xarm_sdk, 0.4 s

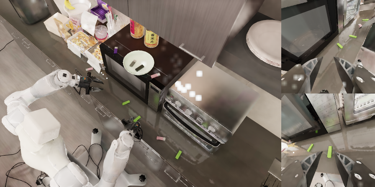R 464 -128 72, 73 34 -59, 9 -91 -41, 34. L 469 190 127, 67 -49 -56, -70 -66 -26, 33. Camera 123 -486 1242, 37 35 -86, 69 -72 0
right.set_servo_cartesian([464.0, -127.6, 72.5, -145.1, -43.9, -20.1])
right.set_gripper_position(377)
left.set_servo_cartesian([469.0, 190.2, 127.0, -154.9, -51.6, -67.0])
left.set_gripper_position(369)

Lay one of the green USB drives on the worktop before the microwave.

right.set_servo_cartesian([456.2, -106.9, 55.3, -166.2, -40.6, -10.6])
right.set_gripper_position(374)
left.set_servo_cartesian([489.4, 187.4, 91.9, -164.3, -41.0, -73.5])
left.set_gripper_position(374)
